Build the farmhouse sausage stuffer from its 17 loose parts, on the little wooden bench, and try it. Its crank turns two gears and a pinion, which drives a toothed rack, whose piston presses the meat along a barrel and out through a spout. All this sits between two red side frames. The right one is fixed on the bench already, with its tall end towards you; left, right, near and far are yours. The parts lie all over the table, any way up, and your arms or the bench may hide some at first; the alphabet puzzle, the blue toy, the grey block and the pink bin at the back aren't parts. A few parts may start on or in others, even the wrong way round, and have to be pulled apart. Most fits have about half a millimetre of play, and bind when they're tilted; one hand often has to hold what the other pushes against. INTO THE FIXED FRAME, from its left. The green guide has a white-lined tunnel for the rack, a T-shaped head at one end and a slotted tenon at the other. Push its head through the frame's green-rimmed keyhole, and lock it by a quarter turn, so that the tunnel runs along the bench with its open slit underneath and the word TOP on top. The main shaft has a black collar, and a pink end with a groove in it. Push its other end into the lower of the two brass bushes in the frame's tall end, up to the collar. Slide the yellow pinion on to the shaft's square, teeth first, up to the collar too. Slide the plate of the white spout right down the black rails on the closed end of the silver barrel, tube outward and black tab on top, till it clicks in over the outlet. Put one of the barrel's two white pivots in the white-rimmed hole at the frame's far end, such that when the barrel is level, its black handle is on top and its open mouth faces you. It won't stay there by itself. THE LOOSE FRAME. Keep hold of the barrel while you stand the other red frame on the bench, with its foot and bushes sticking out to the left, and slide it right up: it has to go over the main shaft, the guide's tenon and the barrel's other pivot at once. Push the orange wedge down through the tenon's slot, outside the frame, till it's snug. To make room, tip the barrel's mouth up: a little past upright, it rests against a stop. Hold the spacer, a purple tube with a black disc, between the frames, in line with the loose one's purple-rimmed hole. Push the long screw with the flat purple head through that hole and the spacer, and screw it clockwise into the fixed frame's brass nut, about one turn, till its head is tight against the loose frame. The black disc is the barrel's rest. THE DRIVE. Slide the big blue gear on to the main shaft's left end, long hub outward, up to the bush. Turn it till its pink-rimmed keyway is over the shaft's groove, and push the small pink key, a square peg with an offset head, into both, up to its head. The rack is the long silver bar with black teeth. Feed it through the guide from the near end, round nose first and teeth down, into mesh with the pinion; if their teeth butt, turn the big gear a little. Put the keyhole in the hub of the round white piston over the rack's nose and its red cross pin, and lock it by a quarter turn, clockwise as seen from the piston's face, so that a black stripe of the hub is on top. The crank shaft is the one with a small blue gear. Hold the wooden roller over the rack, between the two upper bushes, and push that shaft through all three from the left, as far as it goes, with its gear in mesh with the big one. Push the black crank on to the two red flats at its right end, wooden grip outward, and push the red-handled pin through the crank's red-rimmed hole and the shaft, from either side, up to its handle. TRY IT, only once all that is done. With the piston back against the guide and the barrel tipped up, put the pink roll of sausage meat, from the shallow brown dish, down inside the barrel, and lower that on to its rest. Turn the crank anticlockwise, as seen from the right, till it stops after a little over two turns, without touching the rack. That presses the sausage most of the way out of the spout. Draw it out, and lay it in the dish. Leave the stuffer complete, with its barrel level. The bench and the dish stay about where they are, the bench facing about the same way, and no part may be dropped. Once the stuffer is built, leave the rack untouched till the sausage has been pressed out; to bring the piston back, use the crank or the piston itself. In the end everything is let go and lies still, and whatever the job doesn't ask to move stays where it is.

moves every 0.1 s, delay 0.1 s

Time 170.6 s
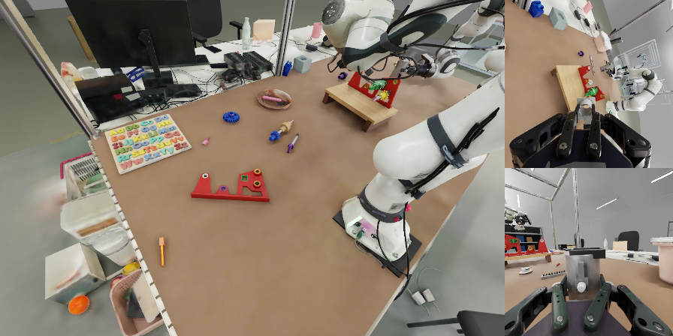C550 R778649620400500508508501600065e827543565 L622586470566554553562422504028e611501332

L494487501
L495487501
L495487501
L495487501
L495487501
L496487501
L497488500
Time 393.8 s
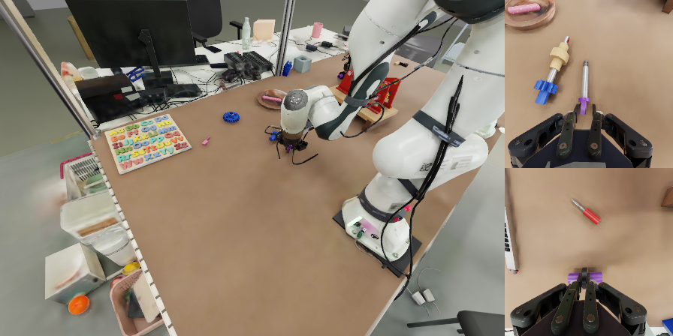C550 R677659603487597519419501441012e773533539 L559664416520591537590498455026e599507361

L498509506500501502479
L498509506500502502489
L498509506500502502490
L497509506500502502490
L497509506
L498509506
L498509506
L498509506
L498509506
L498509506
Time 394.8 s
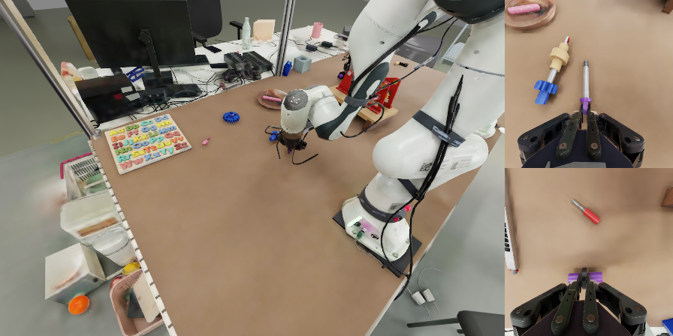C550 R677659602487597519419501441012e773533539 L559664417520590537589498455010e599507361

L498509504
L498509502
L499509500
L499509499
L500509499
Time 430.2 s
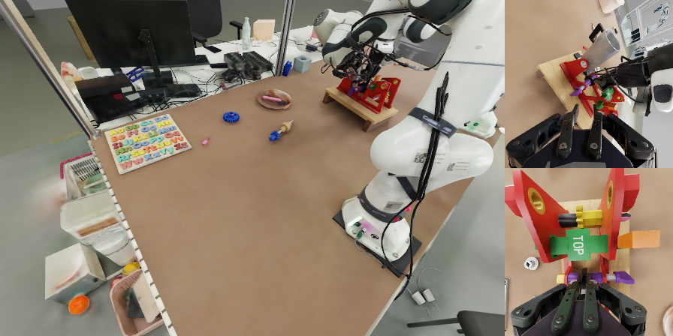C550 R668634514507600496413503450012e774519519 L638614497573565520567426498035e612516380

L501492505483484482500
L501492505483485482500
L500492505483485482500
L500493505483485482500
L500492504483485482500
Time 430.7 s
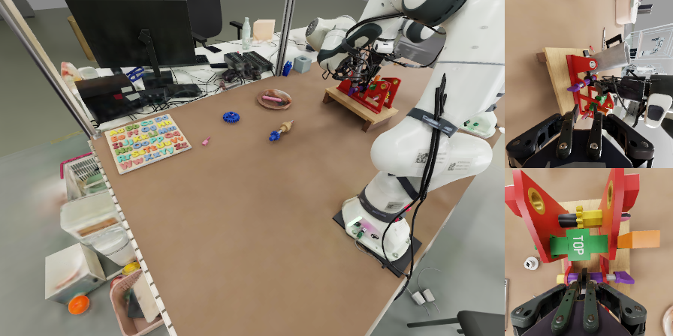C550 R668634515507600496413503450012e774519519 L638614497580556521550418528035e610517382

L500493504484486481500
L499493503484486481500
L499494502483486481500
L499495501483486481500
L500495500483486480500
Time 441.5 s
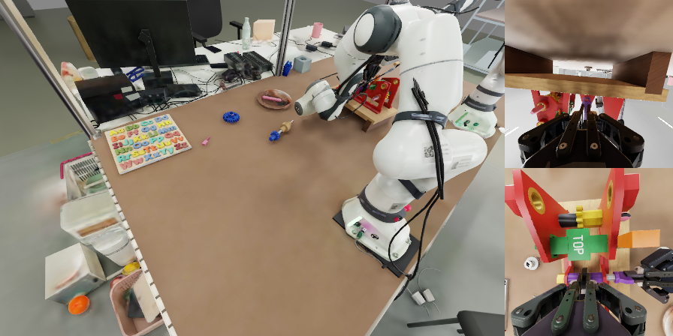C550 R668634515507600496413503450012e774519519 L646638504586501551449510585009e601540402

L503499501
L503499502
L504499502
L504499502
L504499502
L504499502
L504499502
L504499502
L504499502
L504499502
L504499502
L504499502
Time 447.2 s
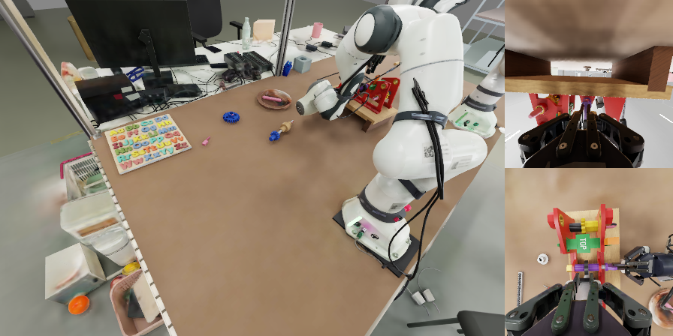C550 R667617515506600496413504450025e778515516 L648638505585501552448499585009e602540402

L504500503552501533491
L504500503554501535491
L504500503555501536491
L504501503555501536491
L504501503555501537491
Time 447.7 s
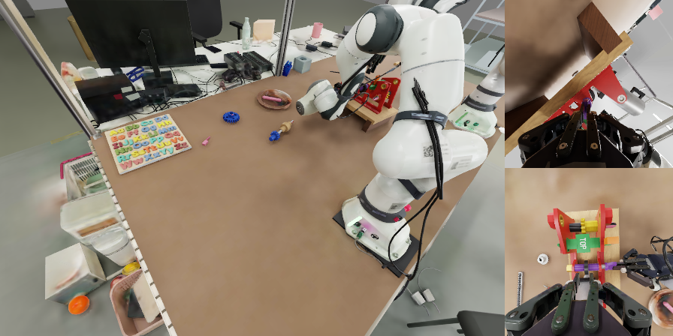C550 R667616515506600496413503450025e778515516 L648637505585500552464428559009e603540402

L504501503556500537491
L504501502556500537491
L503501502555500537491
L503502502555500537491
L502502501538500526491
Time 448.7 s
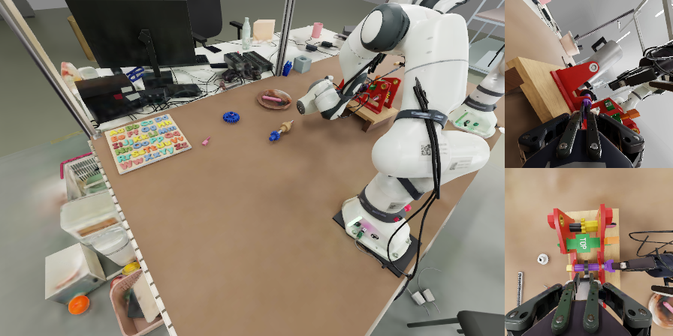C550 R667616515506600496413503450025e778515516 L649637505586499552520409464009e606540402

L501503501
L501503501
L501503501
L501503500
L501503500
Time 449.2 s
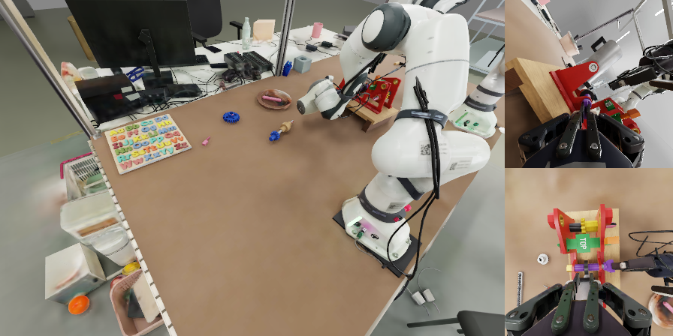C550 R667616515506600496413503450025e778515516 L649637505586499552521409464009e607540402

L501503500
L501503500
L501503500
L502503501
L502503501
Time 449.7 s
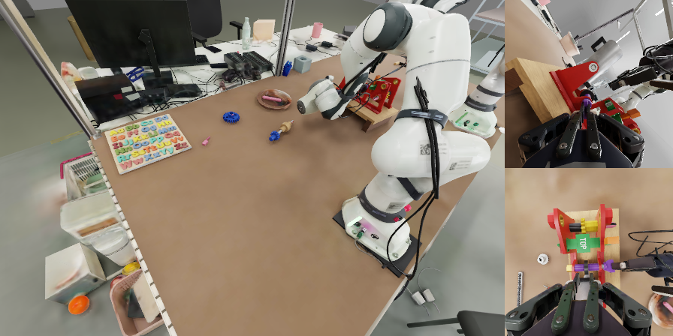C550 R667616515506600496413503450025e778515516 L649637505585499552521409464009e608539402

L502503501512500510491
L502503501527500519491
L502503501539500526491
L502503501544500529491
L502504501546500531491
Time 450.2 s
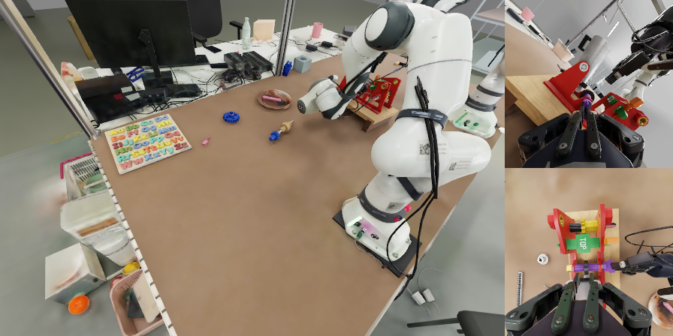C550 R667616515506600496413503450025e778515516 L649637506585500552536427442009e609539402

L502503501547500531491
L502503501548500531491
L501504501548501531491
L501504501534501521491
L501504501520500512491
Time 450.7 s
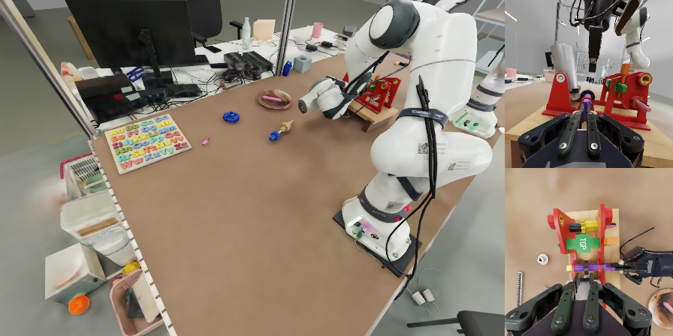C550 R667616515506600496413503450025e778515516 L649637506585501552552489415009e611538402

L500504501509500506491
L500504501505500503491
L500504501
L500504501
L500504501
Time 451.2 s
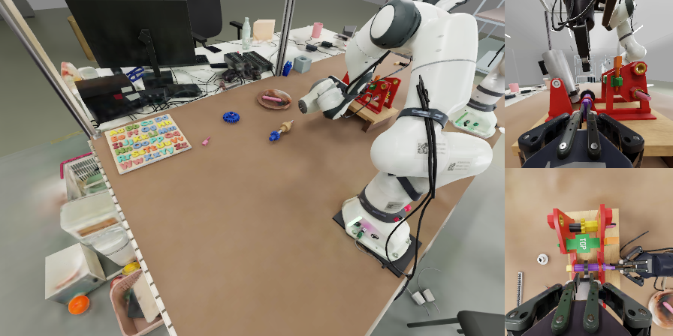C550 R667616515506600496413503450025e778515516 L649637506585501552552504415009e612538402

L500504501
L500504501
L500504501
L500503501
L500503501
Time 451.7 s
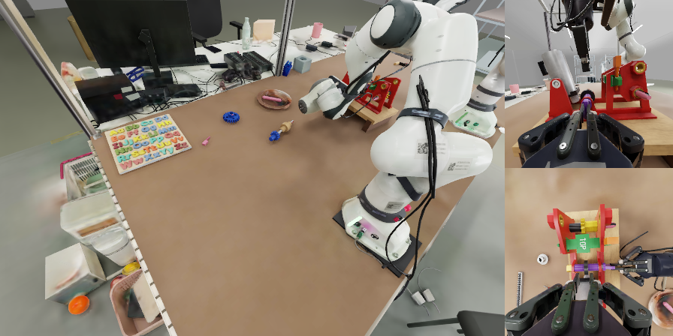C550 R667616515506600496413503450025e778515516 L649637506585501552552505415009e612538402

L500503501
L500503501500500500514
L500503501500500500510
L500503501500500500510
L499504500
L494504498
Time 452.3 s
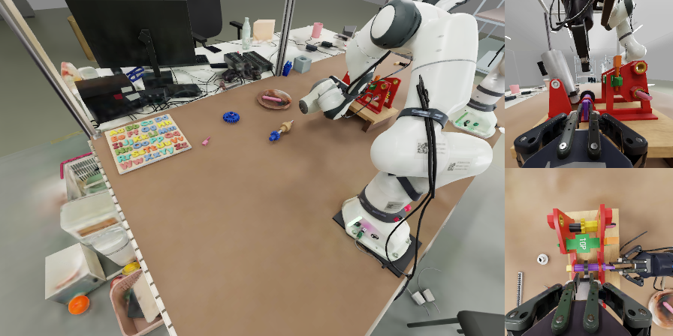C550 R667616515506600496413503450025e778515516 L650637506585501552552505415018e612539402

L491503497e505503502
L490502496e505503502
L490501495
L491500493
L491500492
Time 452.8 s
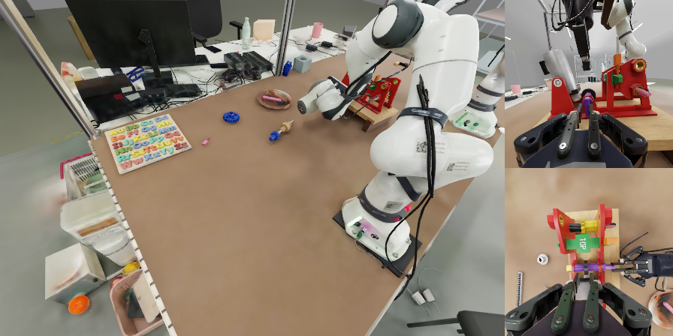C550 R667616515506600496413503450025e778515516 L648638506585501553552506415018e613539402

L493500493480500487500
L495500493461500475500e496499499
L496499494446500465500
L496498495439500461500
L496498495436500459500
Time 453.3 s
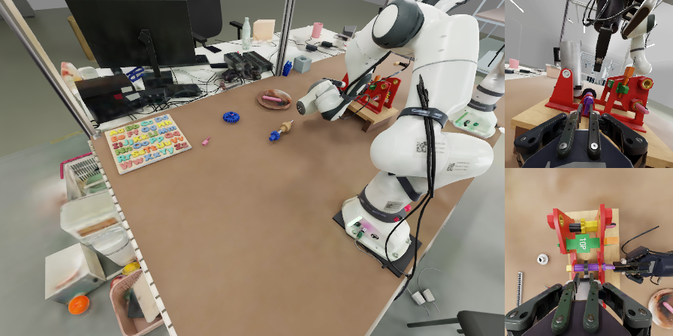C550 R667616515506600496413503450025e778515516 L647638505585501553550465421018e613539402

L496499495435501458500
L497499495434501458500
L497499495434502458500
L497500496433502459500
L497500497433502459500
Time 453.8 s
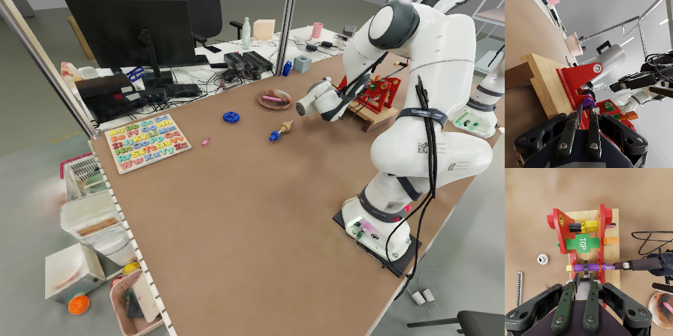C550 R667616515506600496413503450025e778515516 L647638504584499554513403479018e611539403

L496500498432502459500
L496500499432502459500
L496500500432502459500
L497499500432502459500
L497499500432503459500e478498496
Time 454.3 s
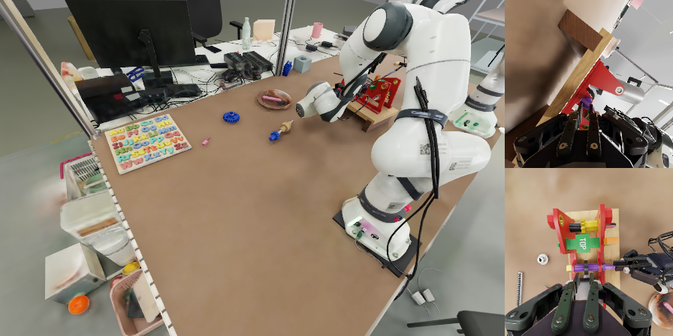C550 R667616515506600496413503450025e778515516 L646638504584499554463426556018e607540402

L497499499432503459500e478498495
L496499500451503472500
L495499500470502484500
L496499500485502494500
L498499500492503498500
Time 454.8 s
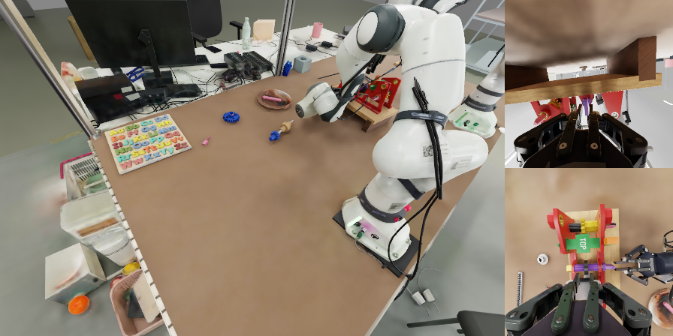C550 R667616515506600496413503450025e778515516 L646638504584499554446490584018e603540402

L498498499495503500500
L497498499497503501500
L497499499497503502500
L497499499498503502500
L497499500498503502500
L497498500498502502500
L497499500498502502500
L497499499498502502500
L496499499498502502500
L499499501498502502500
L502499503498502502500
L503498504498502502500
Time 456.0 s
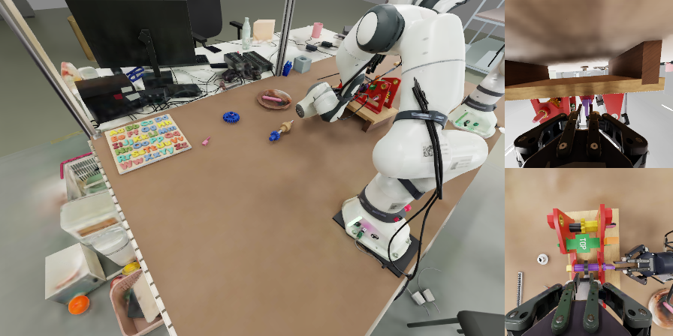C550 R667616515506600496413503450025e778515516 L647638504584499554446494584018e603540402

L504498505498502501500
L504499506498502501500
L504500506498502501500
L502500506497502502500
L500501505497501502500
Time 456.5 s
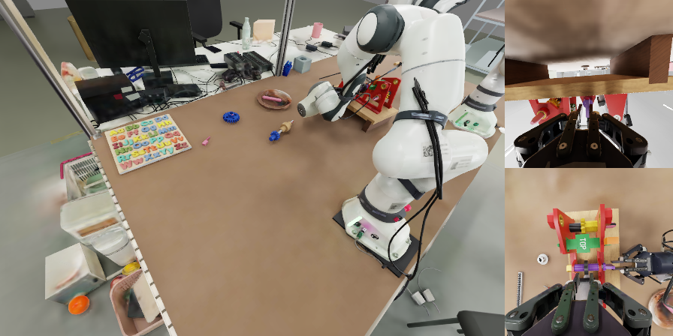C550 R667616515506600496413503450025e778515516 L649637505585499553447494585018e604540402

L499502504497501502500
L498501503498501502500
L498501503
L498501503
L498501503
L498501503
L498501503
L499500502
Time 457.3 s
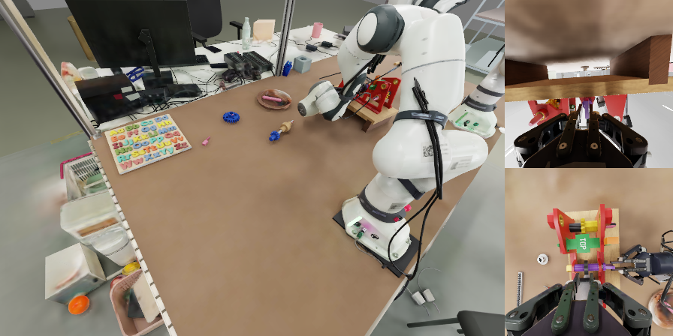C550 R667616515506600496413503450025e778515516 L649638505585500553447494584018e604540402

hold
hold
L498499498
L498499498
L498499499
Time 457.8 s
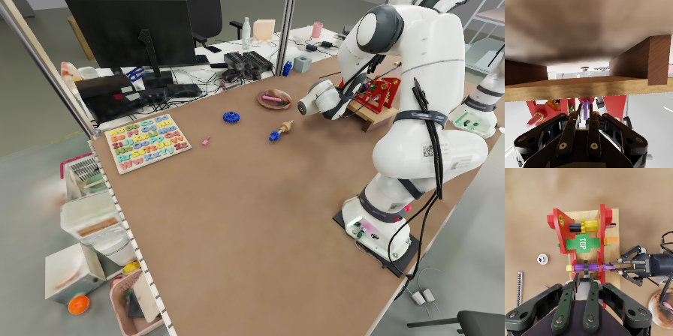C550 R667616515506600496413503450025e778515516 L649638506585501553447494585018e603540402

hold
hold
hold
hold
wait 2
L500500499500500500482
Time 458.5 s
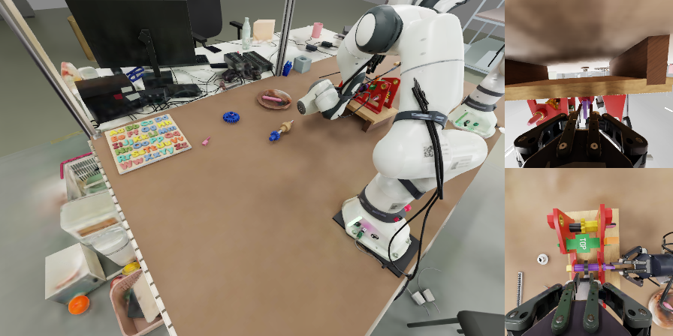C550 R667616515506600496413503450025e778515516 L649638506585502552448495585018e603540402

L500500499500500500482
L500500499500500500485
L500499500500500500491
L500499500500500500491
L500499500500500500491
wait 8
L501500501
L502500502
L502500502517500510491
L502500502534501521491
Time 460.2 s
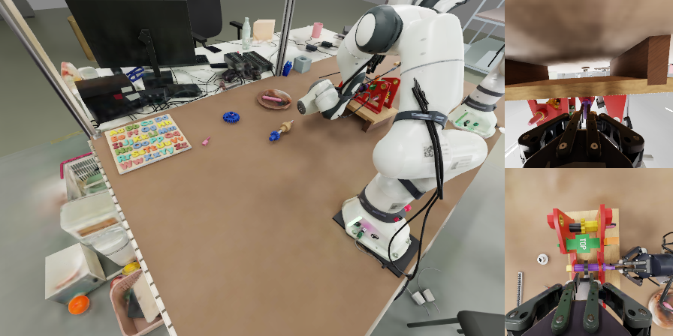C550 R667616515506600496413503450025e778515516 L649638506585502552448493585009e603540402

L502500502548501530491
L503500501554501534491
L503500501557501536491
L502500501558501536491
L502500500559501536491
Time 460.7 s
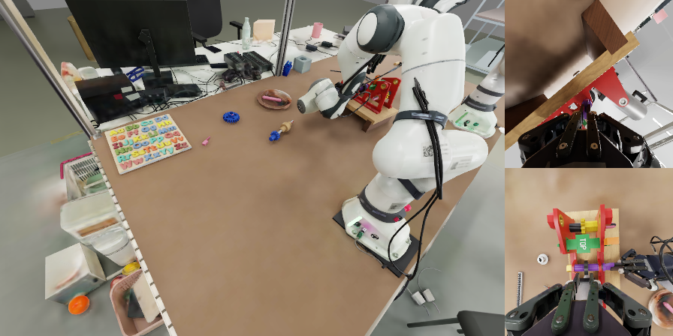C550 R667616515506600496413503450025e778515516 L649638506586502552464431563009e604540402

L502500500559501536491
L502500500559500535491
L502500499560500535491
L502501499560500535491
L502501499560500534491
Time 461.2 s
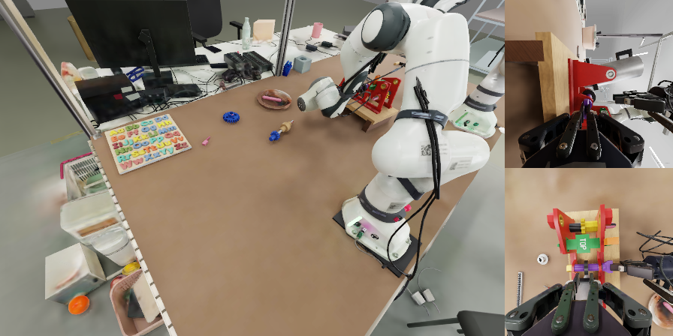C550 R667616515506600496413503450025e778515516 L649638506586503551501400504009e606539402

L501501499542499524491
L501502499525498513491e504501501
L501502499513498505491e502501501
L501502499507498502491
L501502499505497500491
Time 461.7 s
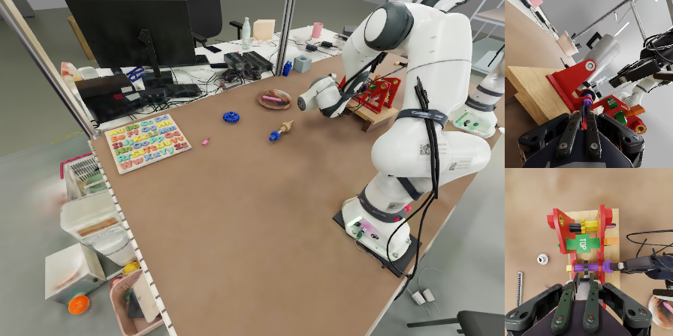C550 R667616515506600496413503450025e778515516 L650637506586503550528414457009e608539402

L501502499504497500491
L501502499503497499491
L501502499503497499491
L501502499503497499491
L501502499503497499491
L501502499503497499491
L501502499502497499491
L501502499502497499491
L502502500502497499491
L503502500502497499491
L503502500516498507491
L503502500529498515491
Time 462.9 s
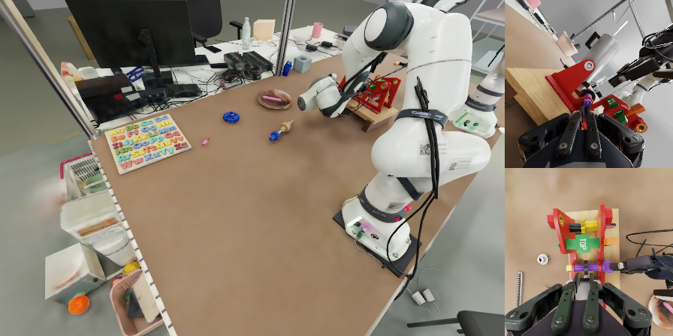C550 R667616515506600496413503450025e778515516 L650637506587503550530416454009e608539402

L503502500539498521491
L503502500543498524491
L503502500545498525491
L502502501546498526491
L502503501546498526491
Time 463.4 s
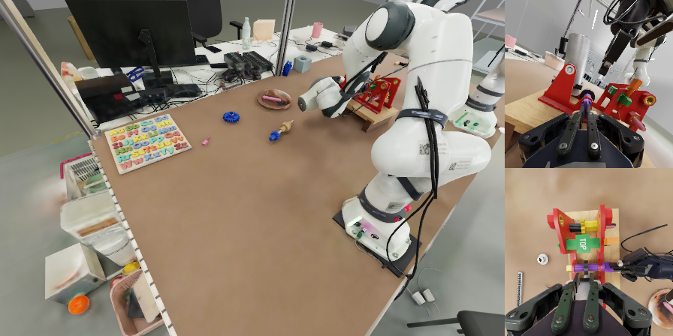C550 R667616515506600496413503450025e778515516 L650637506587503550546457422009e609539402

L502503501547498527491
L501503501534498518491
L501503501520498510491
L501503501510498504491
L501503501506497501491
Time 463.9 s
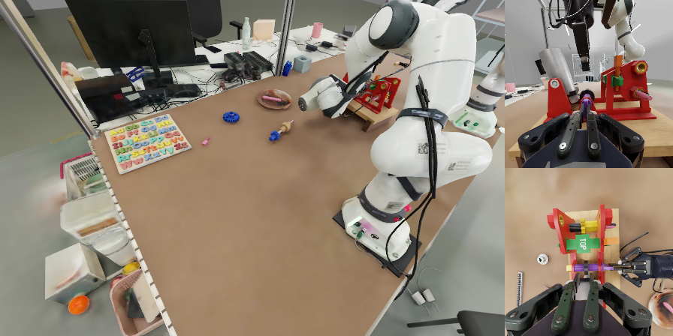C550 R667616515506600496413503450025e778515516 L650637506587503550550505413009e611539402

L501503501505497500491
L501503501504497500491
L501503501503497500491
L501503501503497499491
L501503501503497499491
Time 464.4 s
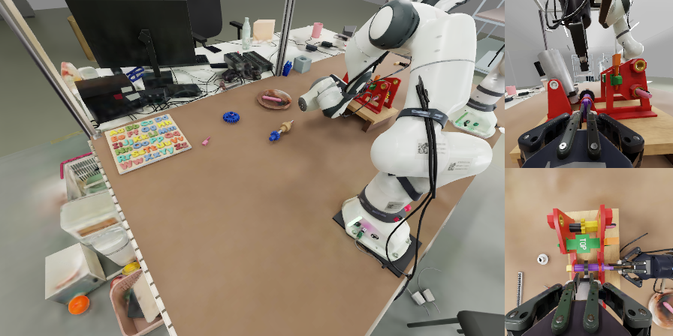C550 R667616515506600496413503450025e778515516 L650637506587503550550507414009e611539402

L501503501503497499491
L501503501503497499491
L501503501503497499491
L501503501502498499491
L500503501
L500503501
L501503501
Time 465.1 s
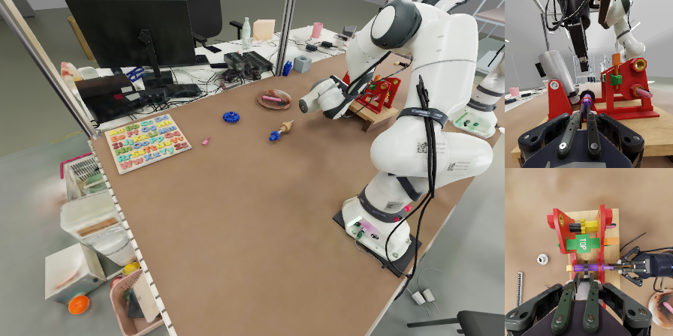C550 R667616515506600496413503450025e778515516 L650637506586501552552509415009e612539402

L501503501500500500514
L500503501500500500510
L500503500500500500510
L499502499
L495501498e507502501
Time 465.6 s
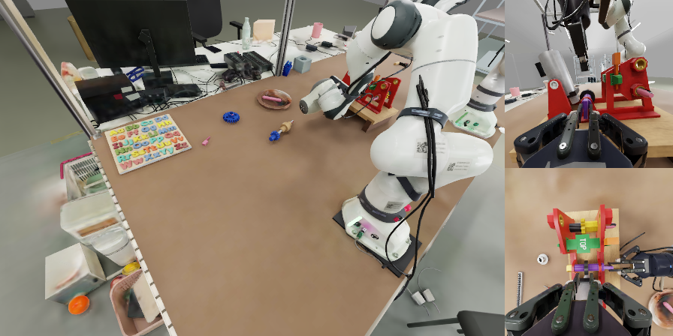C550 R667616515506600496413503450025e778515516 L651638507585501552552509415018e613539403

L492501496e507501501
L492500495
L492500493
L491499492
L491499491
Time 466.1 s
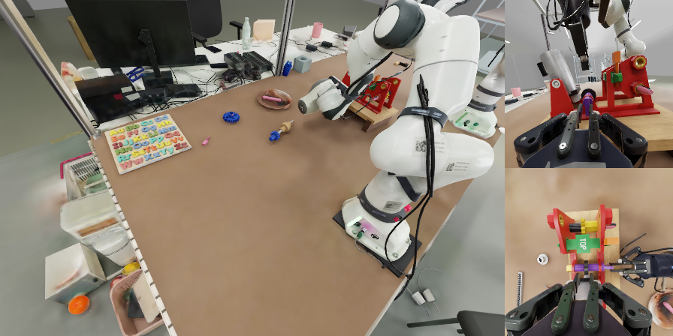C550 R667616515506600496413503450025e778515516 L649638507585502553552510415018e615540403

L494499492480500486500e501499499
L496499492461500474500e497498499
L498498494446500465500
L499498495439500461500
L499498496436500459500
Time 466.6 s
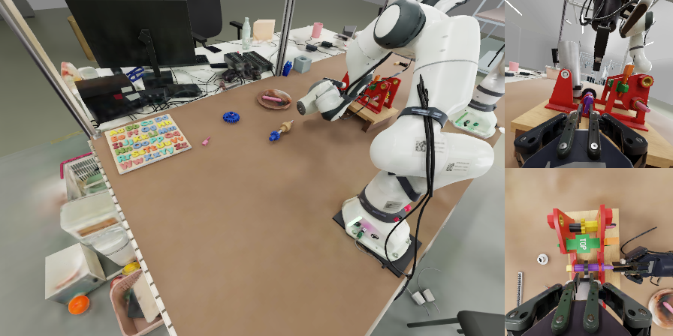C550 R667616515506600496413503450025e778515516 L647638505585501553551468420018e614540403

L499498496435501458500
L498498496434501458500
L497499496434502459500
L497499497433502459500
L497499498433502459500
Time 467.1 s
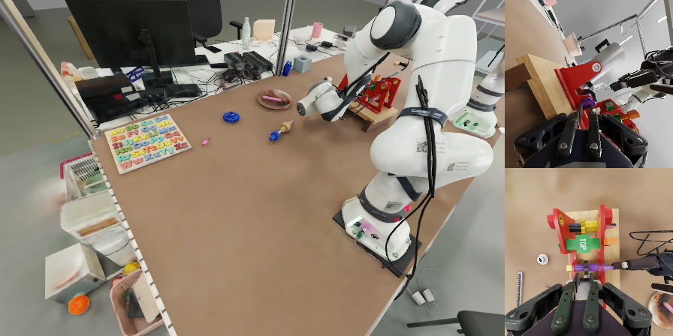C550 R667616515506600496413503450025e778515516 L647638505584499554514404476018e612540403

L497498499433502459500
L498498499432502459500
L498498499432503459500
L498497499432503459500e478496495
L498497500432503459500e477496495
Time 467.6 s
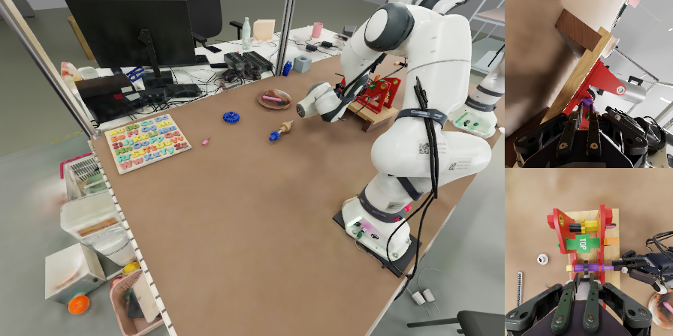C550 R667616515506600496413503450025e778515516 L647639504584499554465423554018e608540403

L497496500432503459500
L496496500452503472500
L497496500471503484500
L498496499486503494500
L499497499492503498500
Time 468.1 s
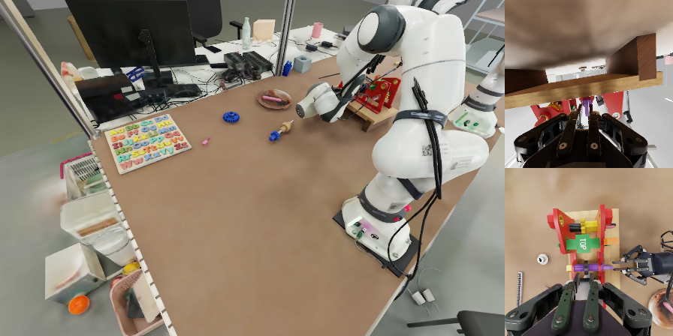C550 R667616515506600496413503450025e778515516 L647638505584499554446486583018e604540403

L498497499495503500500
L498497499496503501500
L497497499497503502500
L497496499498503502500
L498496499498503502500
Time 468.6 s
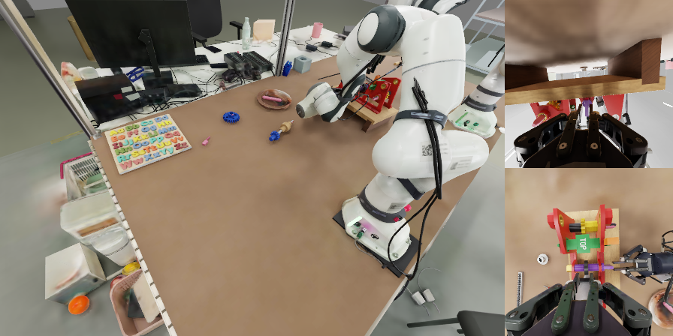C550 R667616515506600496413503450025e778515516 L647639505584499554446491584018e604540403

L498496499498503502500
L498496499498503502500
L498496499498503502500
L498496499498503502500
L497495499
L498496499
L499498499
L504500501
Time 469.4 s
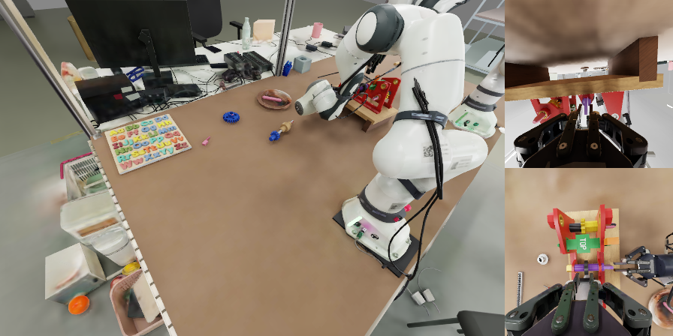C550 R667616515506600496413503450025e778515516 L646637505585501552448491585018e603540402

L507501502
L509502503
L509502504
L510502505
L509503505
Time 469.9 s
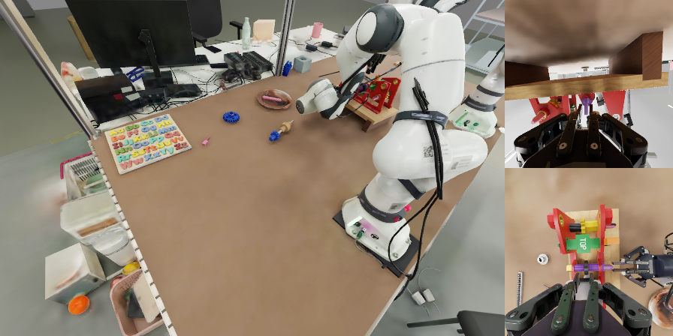C550 R667616515506600496413503450025e778515516 L648637505586502551449491586018e603539402

L507503504
L505504504
L504504503
L503504503
L503504503
L503505502
L504505502
L504505502
L504505502
L503505502
L503505502
L503505502
L503505502
L503505502500499499482
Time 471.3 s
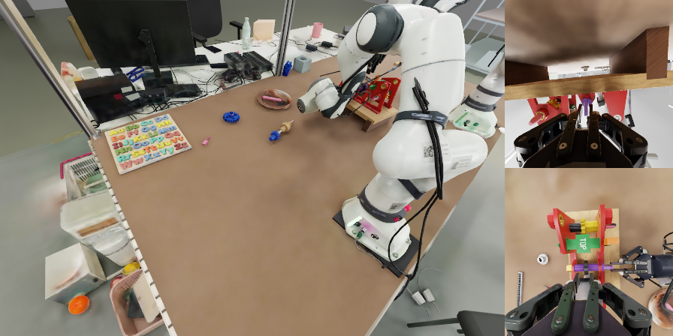C550 R667616515506600496413503450025e778515516 L649636506586502551449491586018e603539402

L502504502500499499482
L501504503500498499485
L500503502500499500491
L500503502500499500491
L500503502500499500491
L500503502
L500503502
L500503502
L500503502
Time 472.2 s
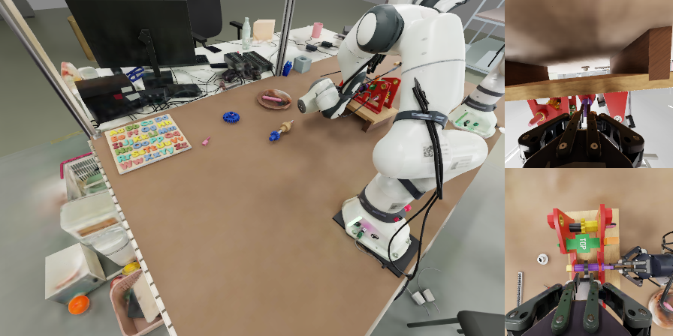C550 R667616515506600496413503450025e778515516 L650637506586502551449491586009e603539402

L500503502
L501503502
L501503502
L501503502
L501503502
L501503502
L501503502
L501503502
L501503502
L501503502
L501503502
L501503502
L501503502
L501503502
L502503503
L502503503517499510491
L502503503534500521491
L502503503548500529491
L502503503554500533491
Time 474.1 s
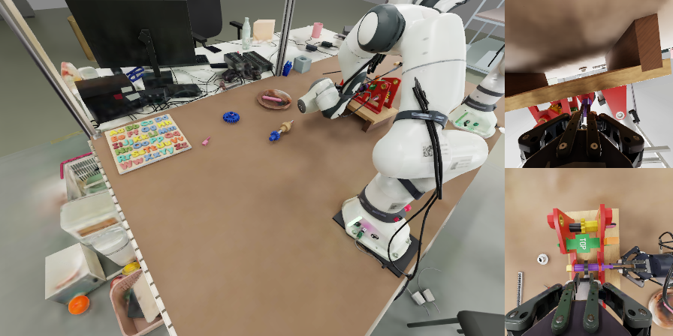C550 R667616515506600496413503450025e778515516 L650637506586502551452470582009e604539402

L501503503557500535491
L501503503558500536491
L501503502559500536491
L501503502559500536491
L500502502559500536491
